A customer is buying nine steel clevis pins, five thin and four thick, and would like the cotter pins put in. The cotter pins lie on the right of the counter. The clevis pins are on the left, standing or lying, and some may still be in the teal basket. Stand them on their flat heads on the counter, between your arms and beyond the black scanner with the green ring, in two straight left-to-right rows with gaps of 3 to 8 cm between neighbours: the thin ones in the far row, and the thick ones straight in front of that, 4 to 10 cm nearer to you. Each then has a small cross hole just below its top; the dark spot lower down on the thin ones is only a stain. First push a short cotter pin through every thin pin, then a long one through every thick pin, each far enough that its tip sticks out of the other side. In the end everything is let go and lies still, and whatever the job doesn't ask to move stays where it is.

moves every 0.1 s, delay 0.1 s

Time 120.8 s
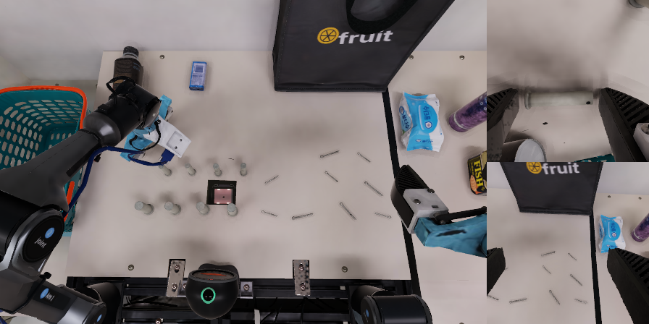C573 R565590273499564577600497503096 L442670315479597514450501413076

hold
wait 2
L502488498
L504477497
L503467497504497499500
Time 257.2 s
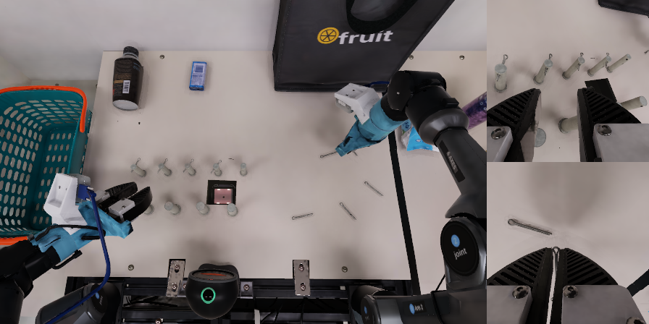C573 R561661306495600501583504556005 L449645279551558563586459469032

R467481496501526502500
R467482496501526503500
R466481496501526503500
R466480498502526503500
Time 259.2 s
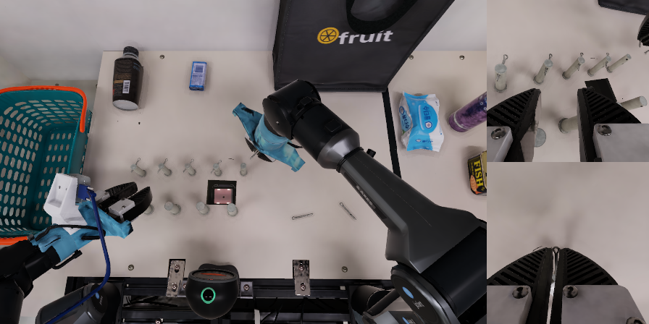C573 R507650301486599509573517434005 L449645279551558563586459469032

R499505502501504499500
R499505503501504499500
R500503502501503499500
R501502503
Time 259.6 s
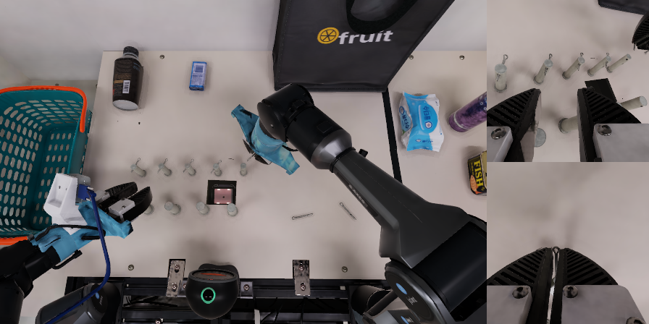C573 R506653301487599509569516430005 L449645279551558563586459469032

R502503503
R503504503
R503504503
R502500503
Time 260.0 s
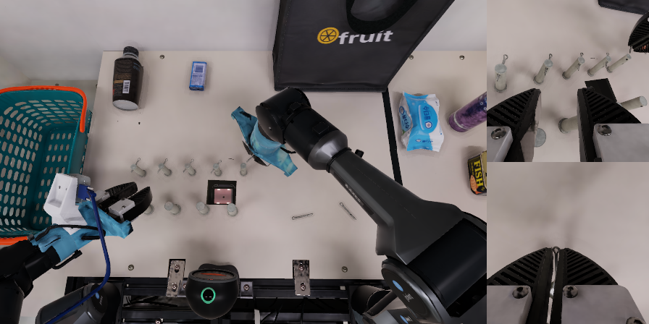C573 R506655301487599509568515429005 L449645279551558563586459469032

R502497503
R502496503
R503496503
R503495503
R503495503
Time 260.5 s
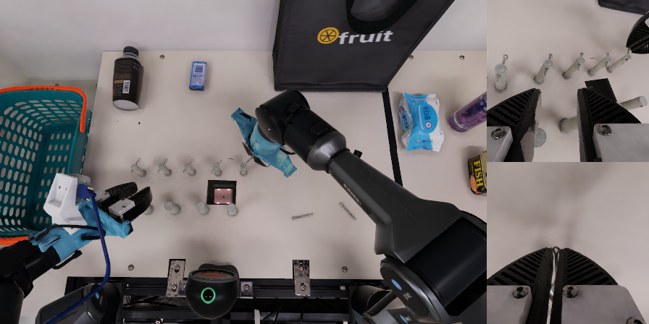C573 R506656301487599509568515429005 L449645279551558563586459469032

R502495503
R501496502
R500496501
R500496501
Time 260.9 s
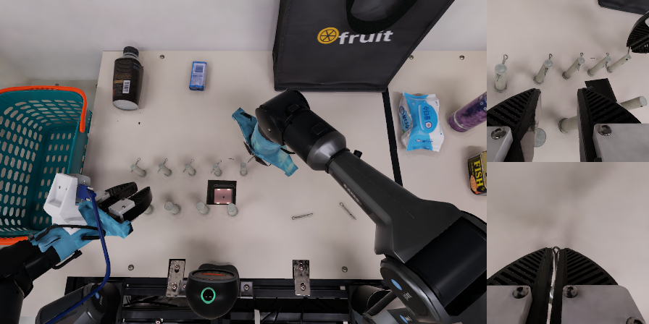C573 R506656301488599510569515429005 L449645279551558563586459469032

R499496501
R499497501
R500498500
hold
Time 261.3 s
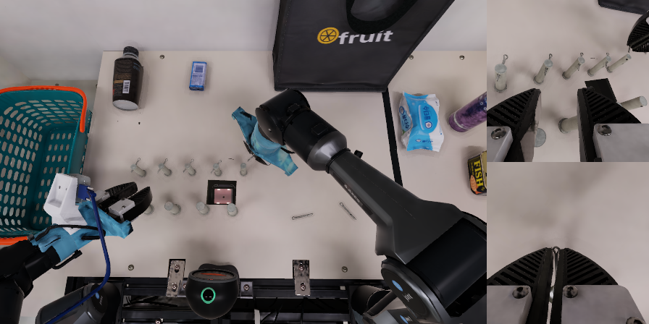C573 R506656302488599510569516429005 L449645279551558563586459469032

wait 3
R500502498
R500504497
R500504497
R499504496
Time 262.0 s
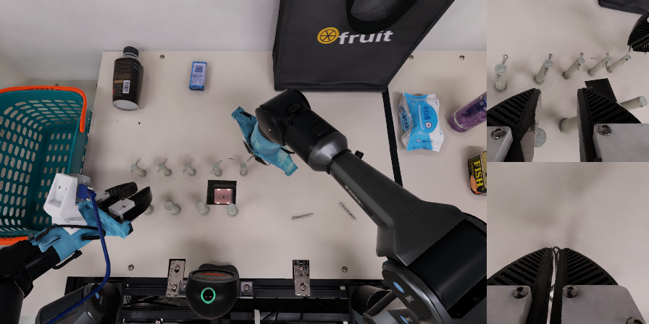C573 R506655301488599510569516429005 L449645279551558563586459469032

R499503497
R498502498
R499502499
R500503499
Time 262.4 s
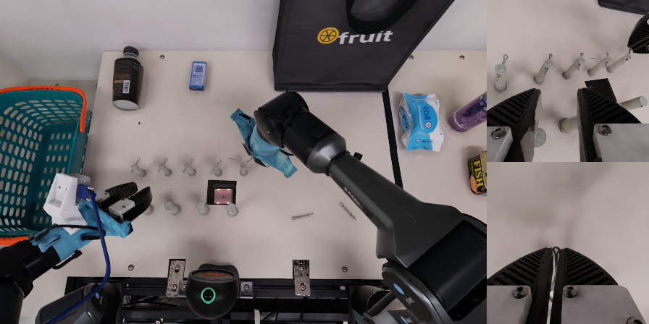C573 R506656301488599510569516429005 L449645279551558563586459469032

R500503500
R500503500
hold
hold
hold
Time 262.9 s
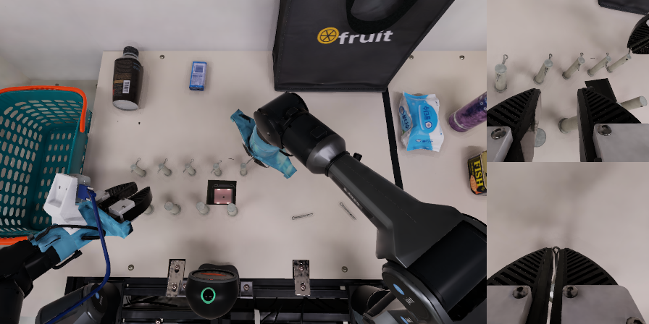C573 R506656300488599510569516429005 L449645279551558563586459469032

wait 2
R498500498500499500500
R495500496500498500500
R494500495
R496500496
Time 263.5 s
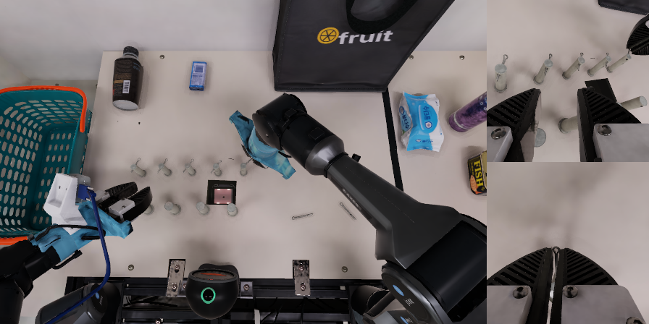C573 R505656300488599510570516430005 L449645279551558563586459469032

R498500498
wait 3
R498499499500499500500
R497499498500498500500
R496499497
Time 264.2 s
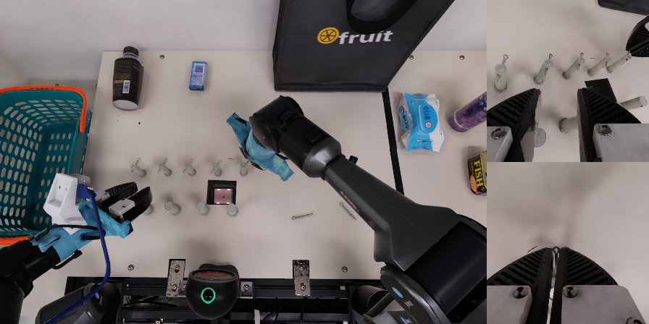C573 R504656299488599510570516431005 L449645279551558563586459469032

R495499497500498500500
R497499498
R498499499
hold
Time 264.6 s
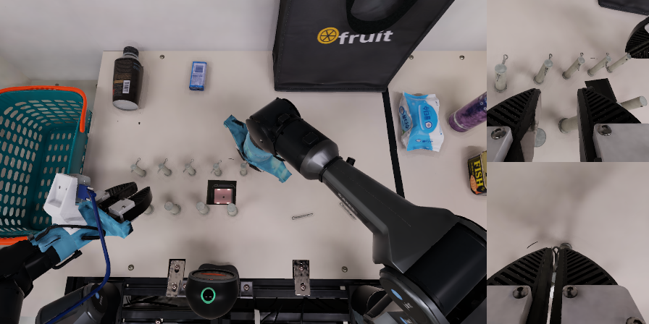C573 R503656298488599510571516432005 L449645279551558563586459469032

hold
R500499500500500500514
R500499500500500500507
hold
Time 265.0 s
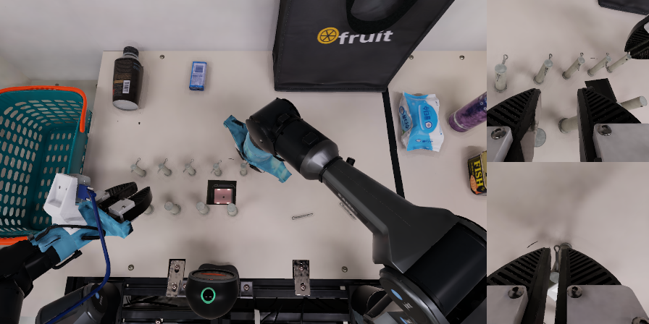C573 R503656298488599510571516432012 L449645279551558563586459469032

hold
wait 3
R505503505
R510505511
R513508514
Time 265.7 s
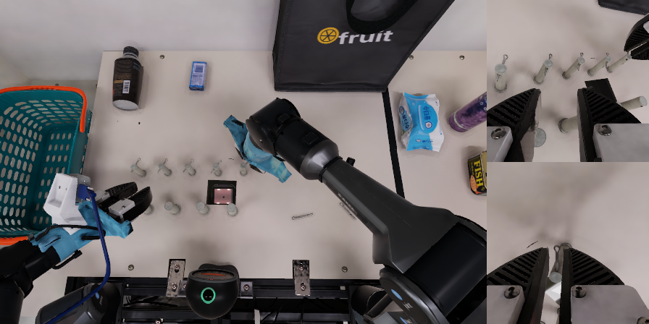C573 R503656298488599510572516432013 L449645279551558563586459469032

R515509516
R509509511
R506509508
R504508506
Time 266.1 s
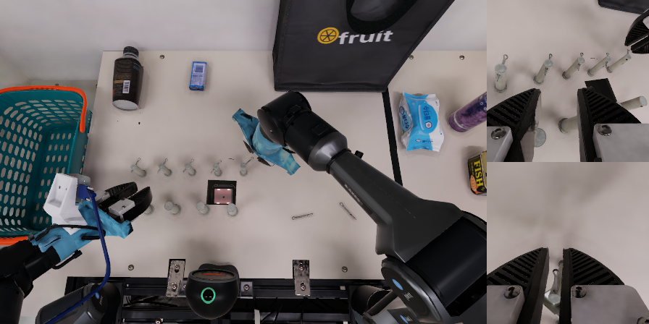C573 R507657302488599511572516433013 L449645279551558563586459469032

R502507504
R501506503
R499505502499500501488
R499505501499500501488
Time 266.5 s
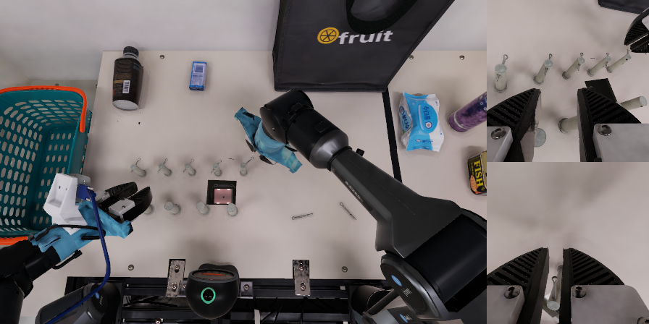C573 R508658303488599511573516433008 L449645279551558563586459469032

R499505501
R499505501
R499504501
R500503500
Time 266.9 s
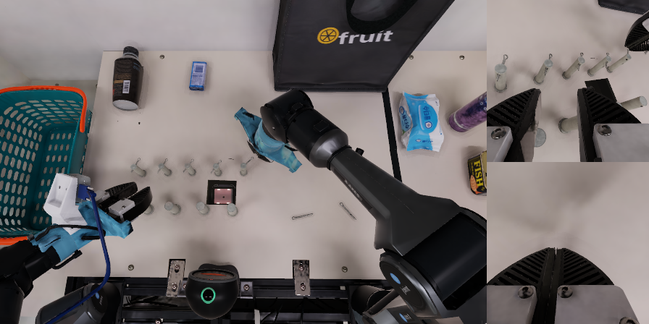C573 R508659304488599510572516433000 L449645279551558563586459469032

R498501498
R497500497
R496499495
R494498493
R494498492
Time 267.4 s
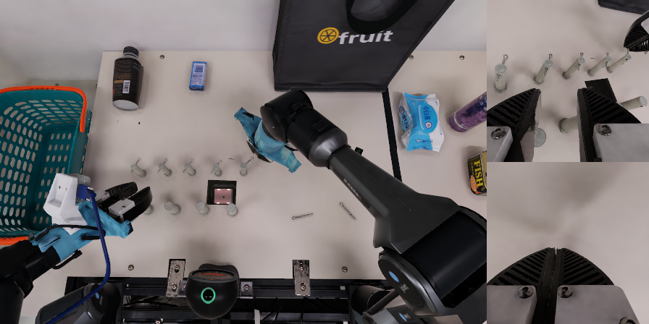C573 R508659303487599510572516433000 L449645279551558563586459469032

R493497492
R494496492
R494496491
R496496493
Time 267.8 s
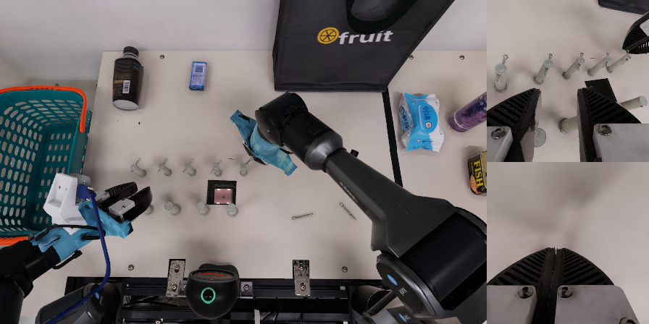C573 R505659302487599510572516433000 L449645279551558563586459469032

R498496495
R500496496
R501496496
R501496496
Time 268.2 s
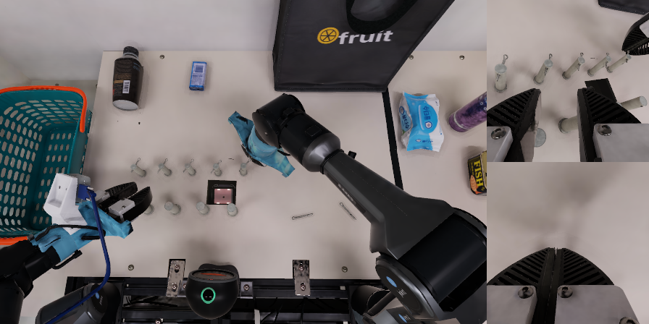C573 R505659301487599510572516432000 L449645279551558563586459469032

R501496496
R501497497
R502499497
R502500498
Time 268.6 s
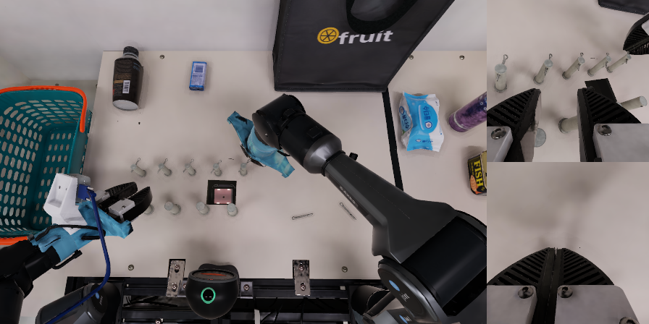C573 R504658301486599510572517433000 L449645279551558563586459469032

hold
hold
hold
hold
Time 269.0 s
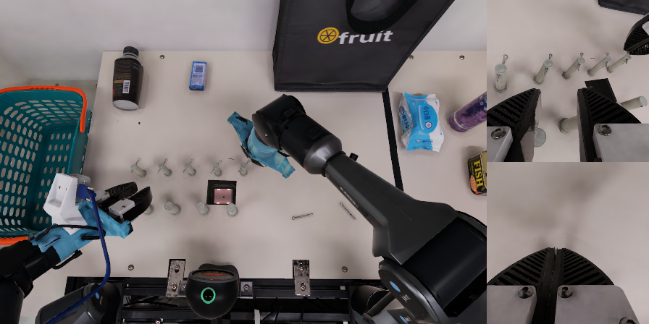C573 R504658301487599510572517433000 L449645279551558563586459469032

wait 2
R506493506 L505501495501503502500
R512485511501499500500 L510501490502507503500
R516482510502492499500 L518502482503512505500
R517481509503486499500 L523504475504516507500
R515486503503480498500 L526504471504518506500
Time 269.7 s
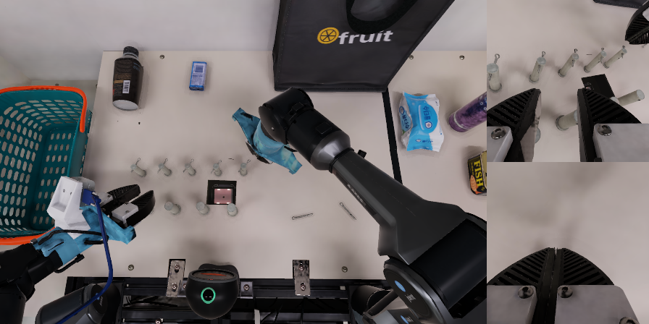C573 R508655302488599510575516436000 L452644276553558562585463463032

R513490499502477497500 L525504471504518505500
R511494495502476497500 L522503474504516504500
R511496493502476497500 L519503477504514504500
R510499491502476497518 L515502482503511503500
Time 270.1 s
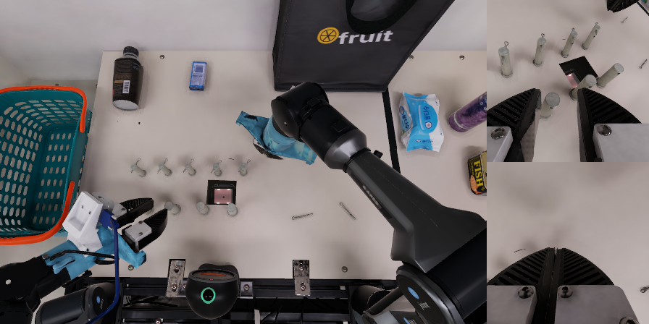C573 R512652301489599509589514457000 L459645268560558556579470446032

R510500491501475497518 L511502485502508502500
R510500490501475497514 L506502491501505501500
R510500490501475497500 L503502494
R509501490501476497500 L503501496
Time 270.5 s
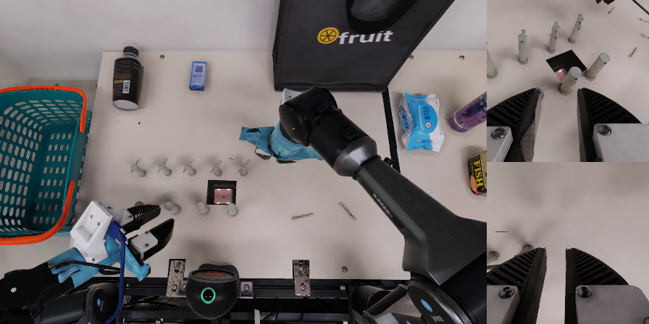C573 R516651297490599508598511483018 L462645264563558553575473440032

R509501490502476497500 L502501497
R509501490502475498500 L501501498
R509501490502475498500 L501501498
R509502490501475497500 L501501498
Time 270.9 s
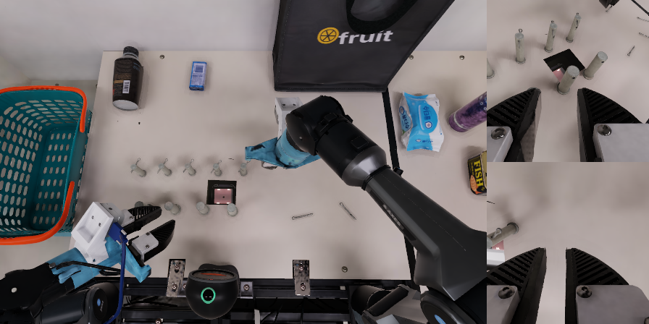C573 R519652292492599506599508511018 L463645264563558552575473439032

R508502490501475497500
R508502490501475498500
R509502490501475498500
R509502490501475498500
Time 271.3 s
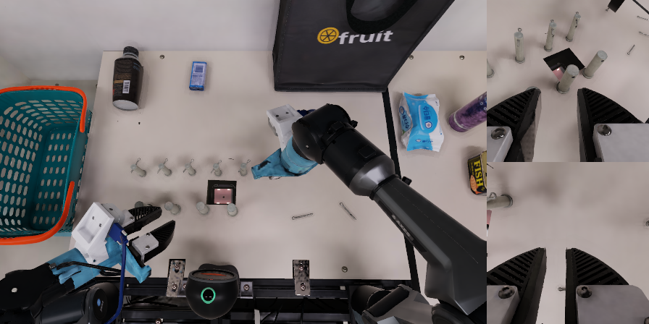C573 R522652288493600505592505538018 L463645264563558552574474439032

R509502490501475498500
R508502490501475498500
R508502490501475498500
R508503490501475498500
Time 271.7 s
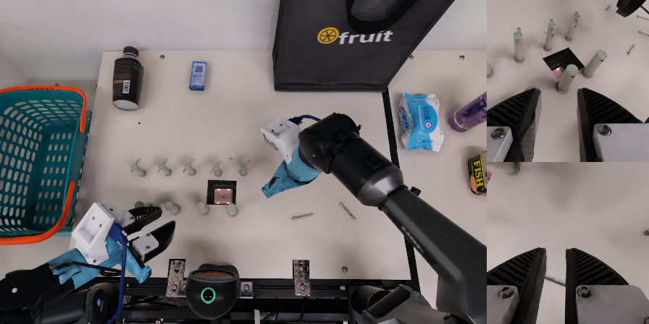C573 R525653284493600503578503562018 L463645264563558552574474438032

R509503490501475498500
R509503490501475498500
R508503490501475498500
R508504490501475498500
